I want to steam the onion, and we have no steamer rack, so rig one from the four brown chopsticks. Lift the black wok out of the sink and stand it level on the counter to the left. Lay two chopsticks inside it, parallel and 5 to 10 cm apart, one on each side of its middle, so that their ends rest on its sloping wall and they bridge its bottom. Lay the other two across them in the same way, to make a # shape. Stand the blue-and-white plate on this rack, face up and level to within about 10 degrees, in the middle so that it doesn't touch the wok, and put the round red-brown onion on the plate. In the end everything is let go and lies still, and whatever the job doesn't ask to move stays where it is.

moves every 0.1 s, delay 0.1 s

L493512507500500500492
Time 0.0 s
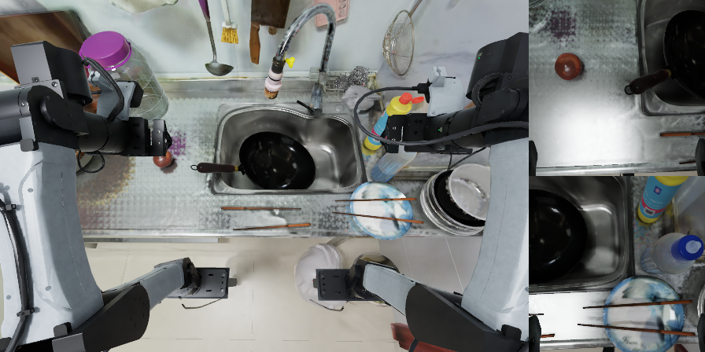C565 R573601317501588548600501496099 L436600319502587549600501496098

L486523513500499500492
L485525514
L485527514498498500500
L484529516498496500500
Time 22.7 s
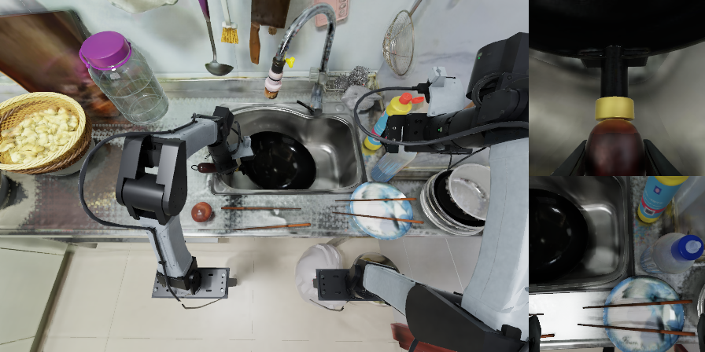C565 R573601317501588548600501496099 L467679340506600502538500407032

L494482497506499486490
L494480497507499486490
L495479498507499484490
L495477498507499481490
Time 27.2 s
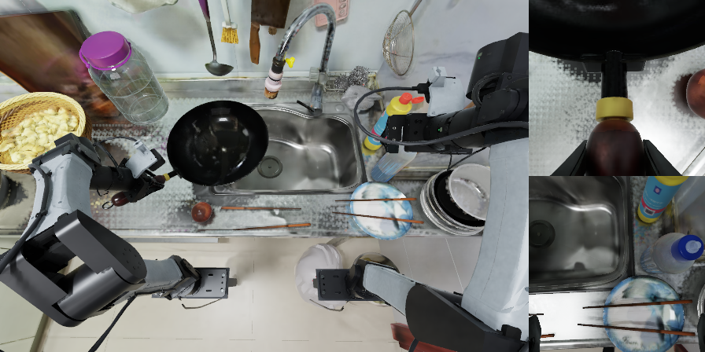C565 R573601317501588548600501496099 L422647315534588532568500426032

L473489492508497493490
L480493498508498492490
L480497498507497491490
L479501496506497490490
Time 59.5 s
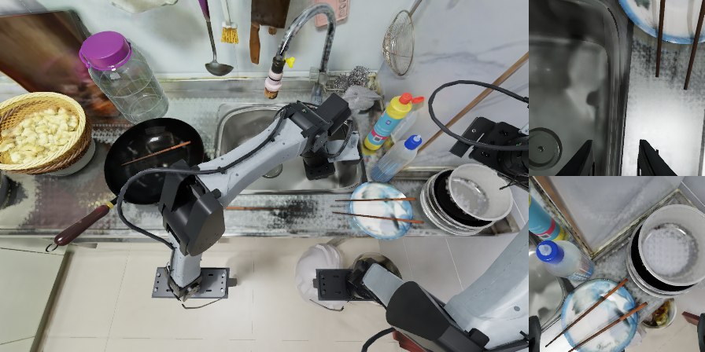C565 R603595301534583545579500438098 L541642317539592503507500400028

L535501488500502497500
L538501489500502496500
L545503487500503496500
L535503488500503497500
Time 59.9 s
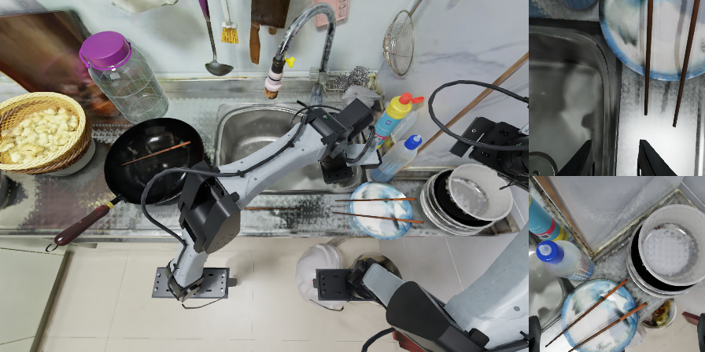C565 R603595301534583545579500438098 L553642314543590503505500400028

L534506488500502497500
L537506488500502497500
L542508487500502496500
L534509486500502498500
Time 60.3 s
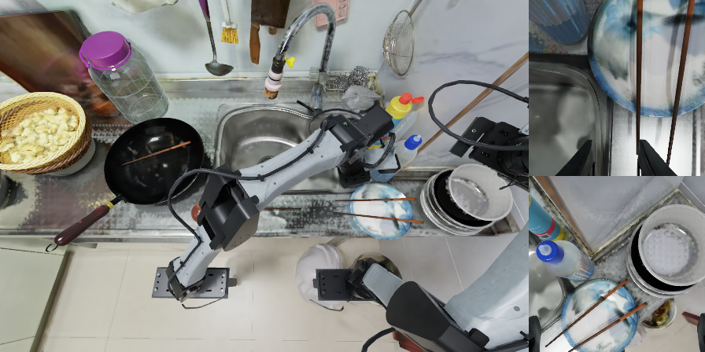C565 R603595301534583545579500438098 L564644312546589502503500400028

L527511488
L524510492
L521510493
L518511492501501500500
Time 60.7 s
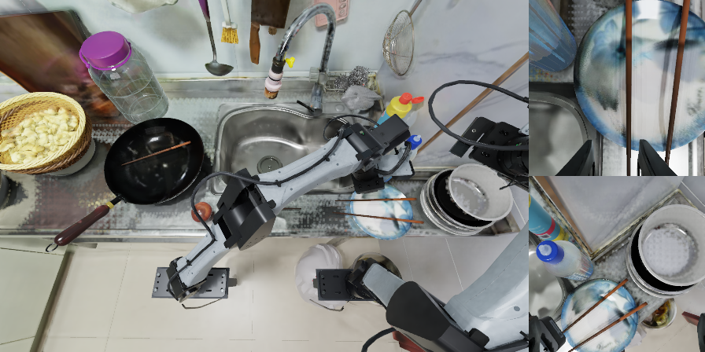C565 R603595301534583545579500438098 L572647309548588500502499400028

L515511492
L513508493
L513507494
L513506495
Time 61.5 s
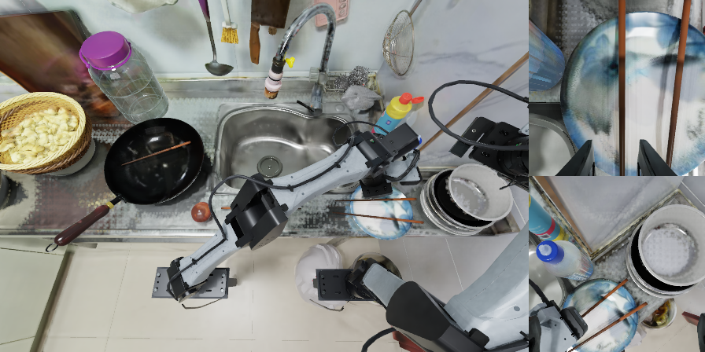C565 R603595301534583545579500438098 L578651307548588499501499400028

L506503496
L505502496
L505503496
L504504496
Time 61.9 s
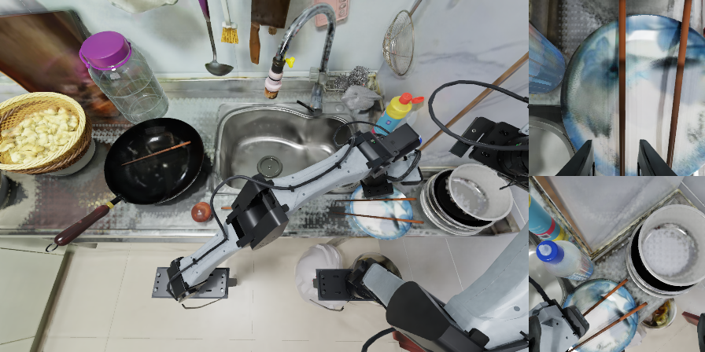C565 R603595301534583545579500438098 L579651307548588500502499400028

L503504496
L502502498
hold
hold
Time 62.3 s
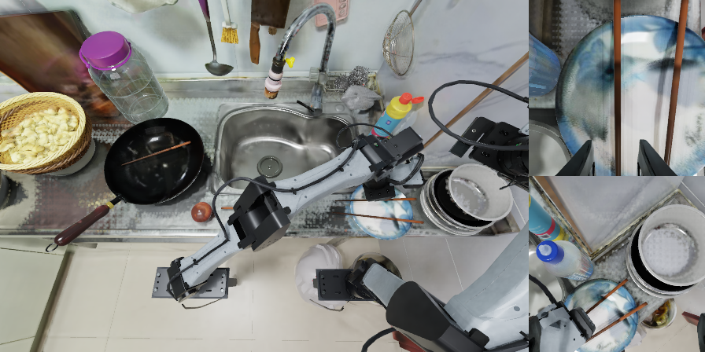C565 R603595301534583545579500438098 L579652306547588500501500400028

hold
hold
hold
L505512500
L509524499500501499500
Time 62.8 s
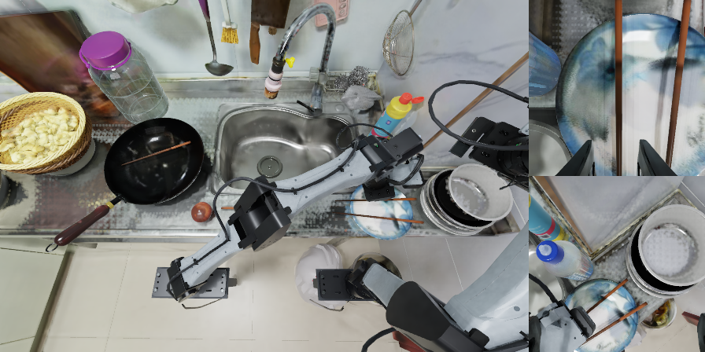C565 R603595301534583545579500438098 L580652307548588501501501400028

L507530497
L499539494497501504500
L497537494497501505500
L496532495497500504500
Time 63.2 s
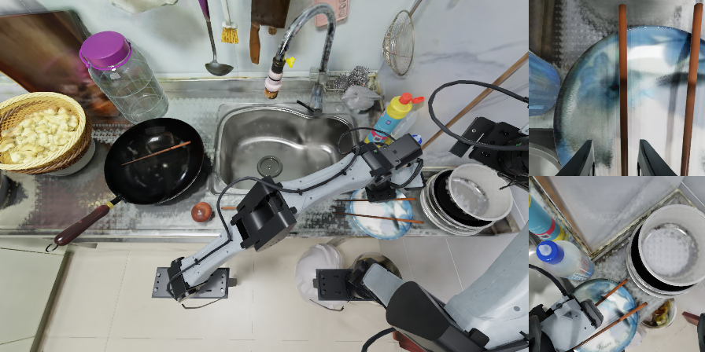C565 R603595301534583545579500438098 L584657307551586502500502400028

L497527495498500503500
L496524495498501503500
L495521494498501504500
L495521495498501504500
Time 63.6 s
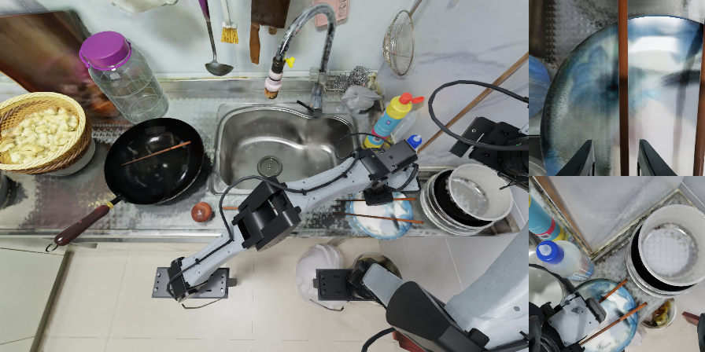C565 R603595301534583545579500438098 L584662307551586502501502400028

L495521495498500503500
L494522496498500503500
L492522495498500504500
L493518495498500504500
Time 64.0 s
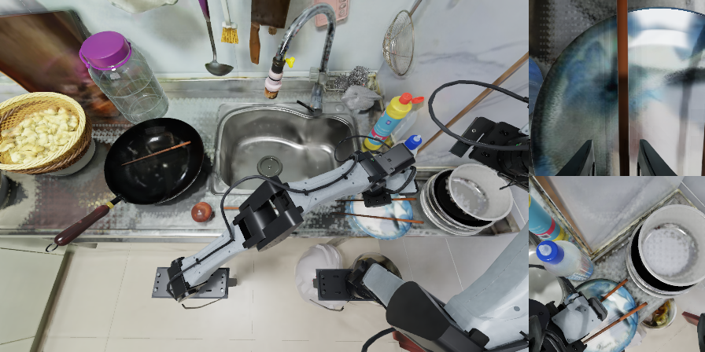C565 R603595301534583545579500438098 L585666307550586502500502400028

L494515496498500503500
L494513496498500503500
L494513496498501503500
L493513496498501503500
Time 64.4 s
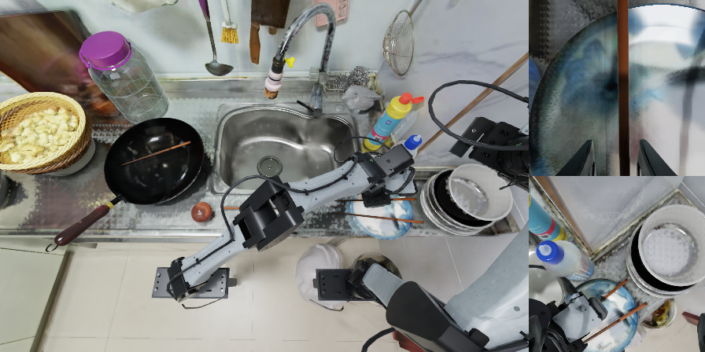C565 R603595301534583545579500438098 L585666307551586502501502400028

L493513496498501503500
L495510496498500503500
L498505498
L499502499
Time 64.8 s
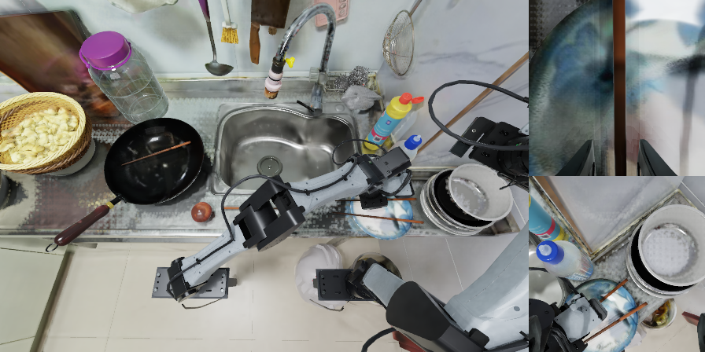C565 R603595301534583545579500438098 L583669306548588501501501400028

hold
hold
hold
hold
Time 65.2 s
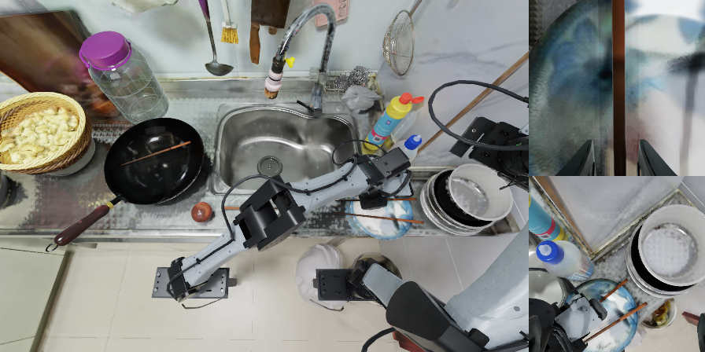C565 R603595301534583545579500438098 L583670306548588501501500400028

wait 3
L501498500
L501498500
L501498500
L501498500500501499472
L501498500500501499472
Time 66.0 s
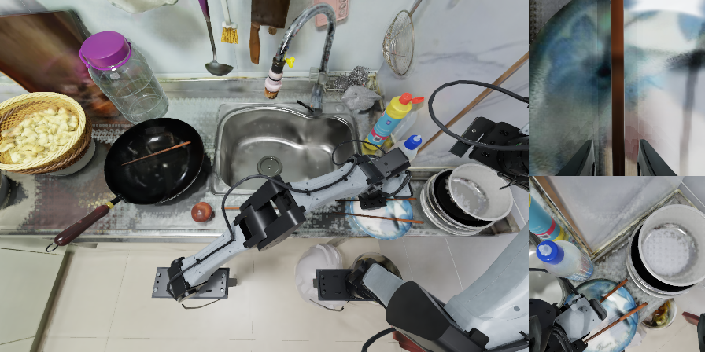C565 R603595301534583545579500438098 L583670306547588500500500400019

L501498500500500499492
L501498501501500499495
L501498501501500499495
L500499501501500500495
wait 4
L498488501
L496478501
L485464503
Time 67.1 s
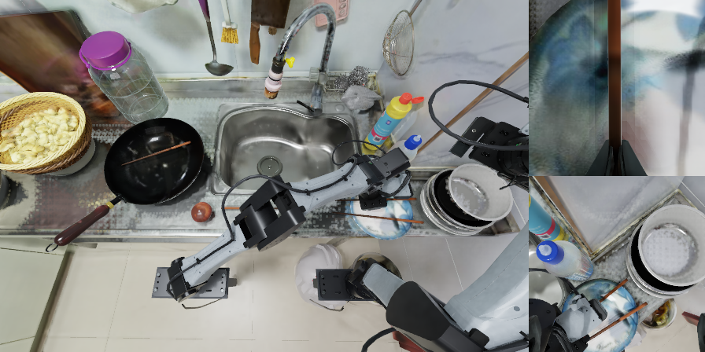C565 R603595301534583545579500438098 L582670305547588499500499400006

L477452505
L467448507502499496495
L462449510503498495495
L458456513502497495495
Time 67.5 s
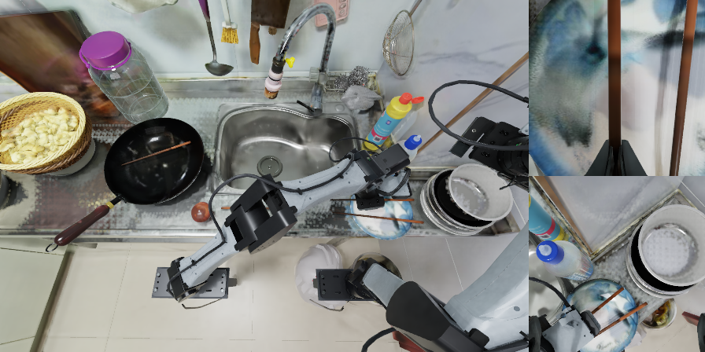C565 R603595301534583545579500438098 L576662304545589499500499400006

L468469512502498496495
L467476509501499497495
L463478507501499497495
L456476508501498497495
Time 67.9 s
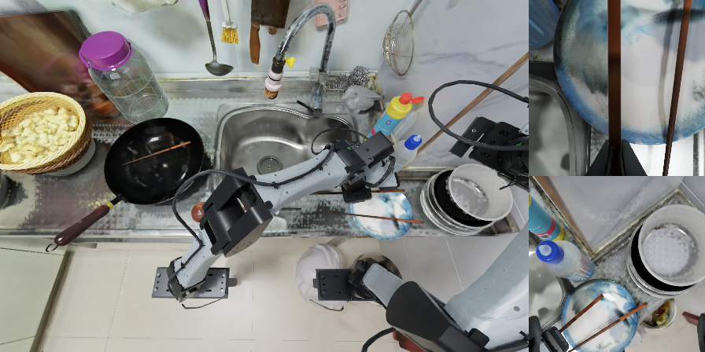C565 R603595301534583545579500438098 L565656306546589501503500400006

L468474510502498495495
L468475509503498495495
L463479507502498496495
L454482507501498497495
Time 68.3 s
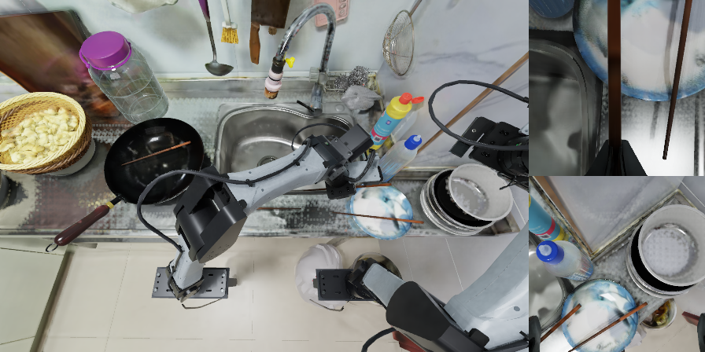C565 R603595301534583545579500438098 L554651309548588503505501400006

L466481508502498496495
L467481507502499496495
L463483505501499497495
L455484506501498497495
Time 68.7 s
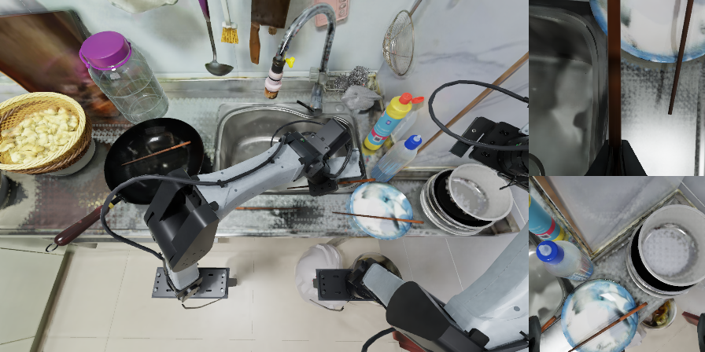C565 R603595301534583545579500438098 L543649311549587505508501400006

L465484506502499497495
L465485504502499498495
L462487503
L453488504500498499495
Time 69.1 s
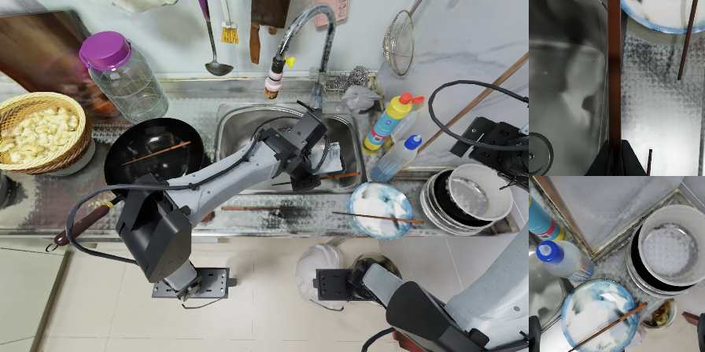C565 R603595301534583545579500438098 L532646313549587507511502401006

L464488503
L465488501
L462489500500500498495
L454489502500499498495
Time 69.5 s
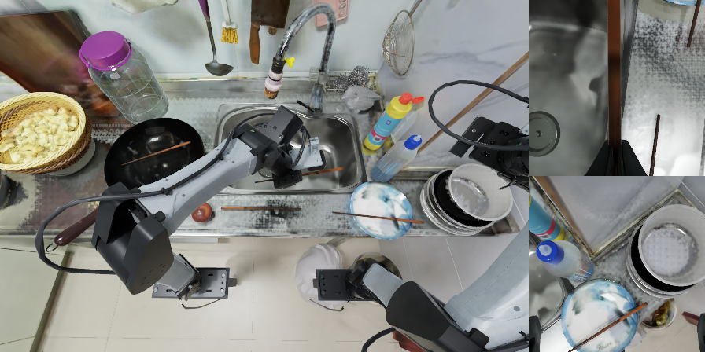C565 R603595301534583545579500438098 L520644315549587509514502401006

L466489502
L466490500502500498495
L463491499
L454491500500499499495
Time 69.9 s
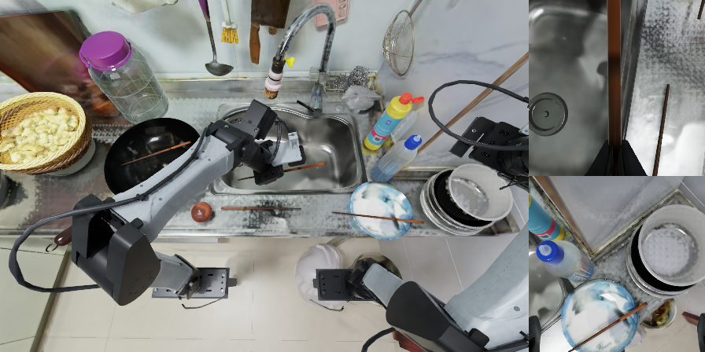C565 R603595301534583545579500438098 L508642318549587510517502401006

L467490501
L468491500501500498495
L464492499
L456491501501499498495
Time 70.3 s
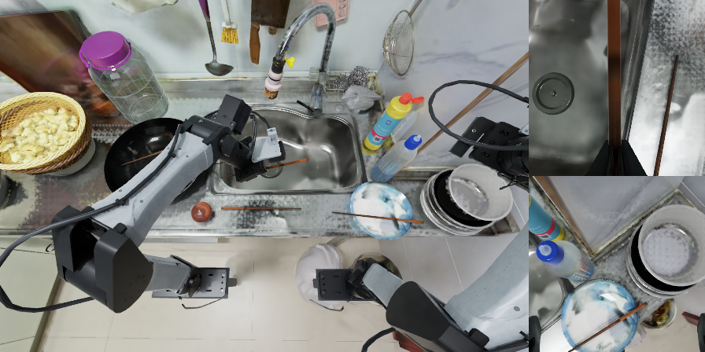C565 R603595301534583545579500438098 L496640320548587511520502402006

L468492499
L469492499502501498495
L465493498
L458492501501500499495
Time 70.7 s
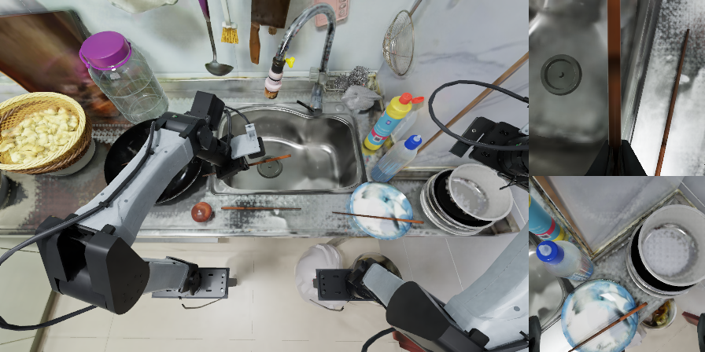C565 R603595301534583545579500438098 L484639321547587512523501403006

L470490502503501498495
L471488504504501498495
L467487505504501498495
L459487508504500498495
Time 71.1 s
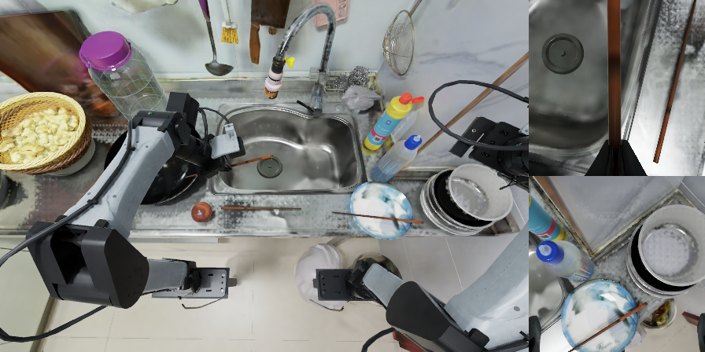C565 R603595301534583545579500438098 L472639322546588511526499403006

L471489507504501498495
L471493507503501498495
L467493507502501498495
L458494508502499498495
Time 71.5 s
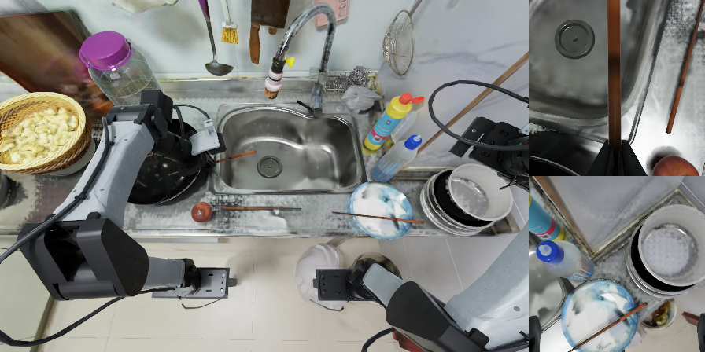C565 R603595301534583545579500438098 L461638324546588514528500404006

L469494507503500498495
L470495506503501498495
L467495507503501498495
L458497508502499498495
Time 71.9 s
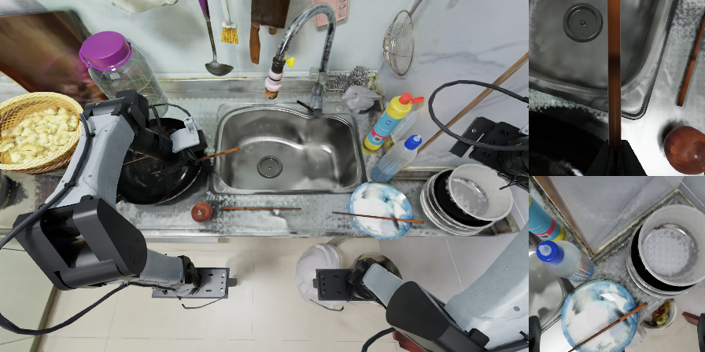C565 R603595301534583545579500438098 L449638326546588514530500405006

L469497506503500498495
L469499506503500498495
L467501506503500498495
L459503507502499498495
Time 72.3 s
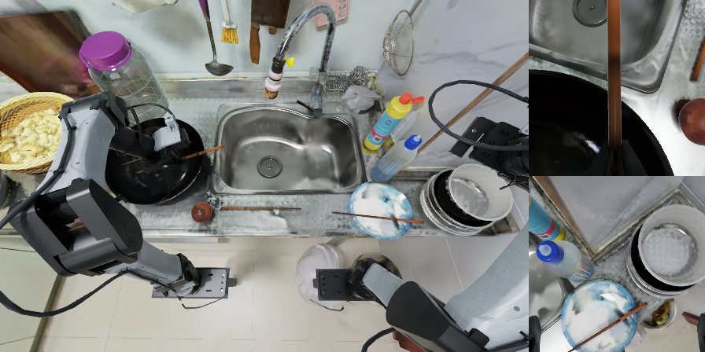C565 R603595301534583545579500438098 L438639328546588515532500405006

L470502504
L471506504502500499495
L469511504502499499495
L462517505
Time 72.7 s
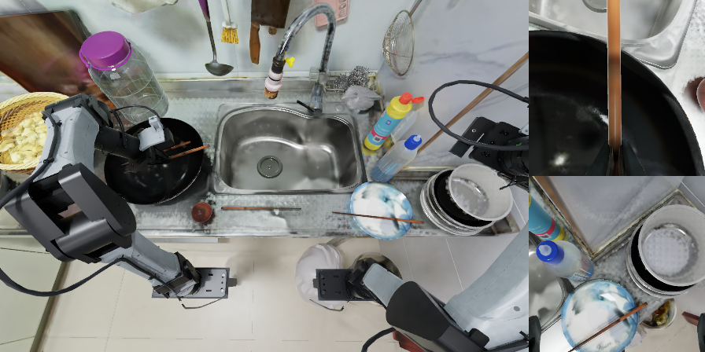C565 R603595301534583545579500438098 L428642330546587516534499406006

L471513503
L475517503502499500495
L475522505503499500495
L475526503
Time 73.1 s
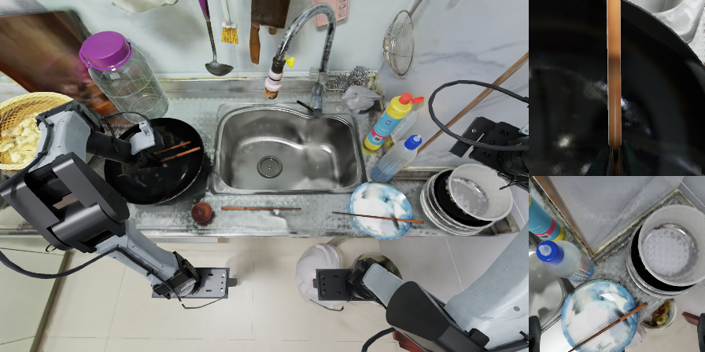C565 R603595301534583545579500438098 L419649331546587516535499406006

L481530499
L487527498
L492525495
L495518493
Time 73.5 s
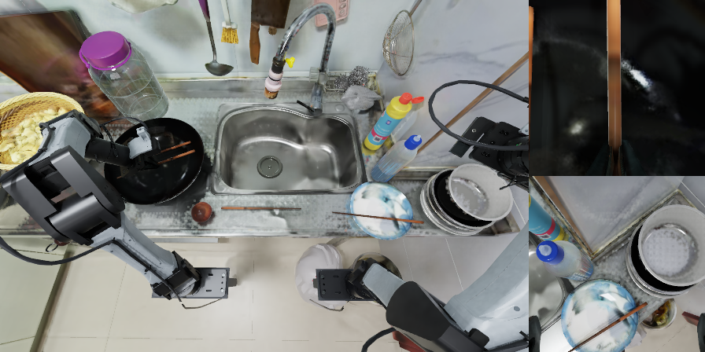C565 R603595301534583545579500438098 L413657334546587518536501407006

L497516493
L497515494
L497516494
L497516493498498498495
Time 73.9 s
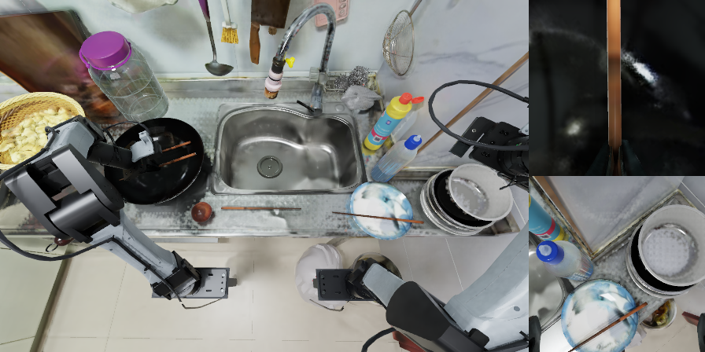C565 R603595301534583545579500438098 L413661334546587518535501406006

L497512493498498498495
L498511493498498498495
L498512493498498498495
L498514493498498498495
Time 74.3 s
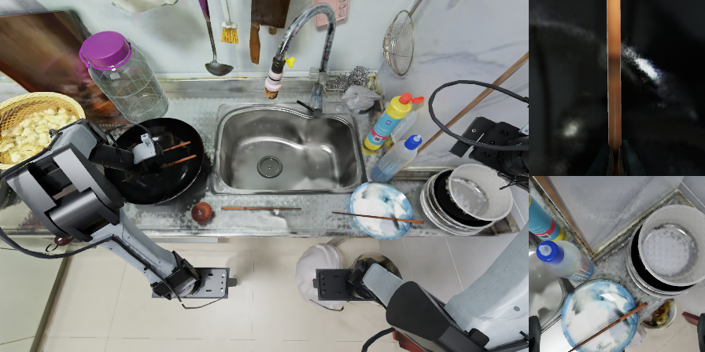C565 R603595301534583545579500438098 L412664334545587519535502406006

L498512492497498497495
L498509493497498497495
L498506493498498498495
L498505494
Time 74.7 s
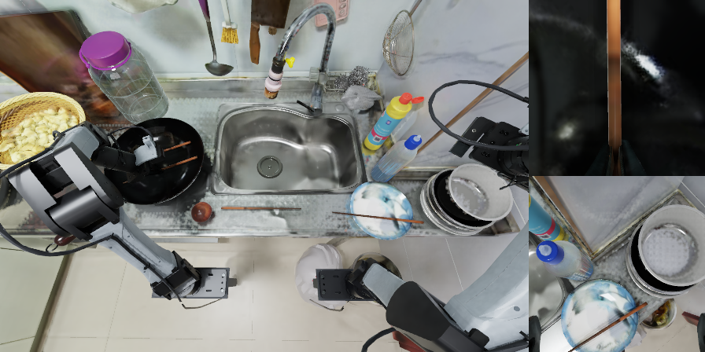C565 R603595301534583545579500438098 L412666333546587518535501406006

L498504493
L498504493498499498495
L498503495
L499502497
